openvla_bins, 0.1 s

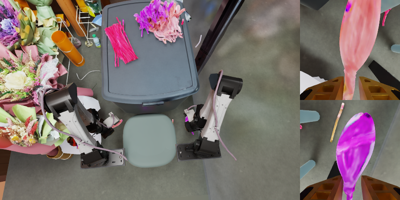R 257 168 1027, -6 25 97, 95 -29 13, 19. L -246 179 999, 25 20 95, 68 66 -32, 15. Camera 822, -1 -32 -95

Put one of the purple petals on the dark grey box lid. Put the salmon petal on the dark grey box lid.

128 121 110 128 128 129 0 131 123 110 127 128 121 0
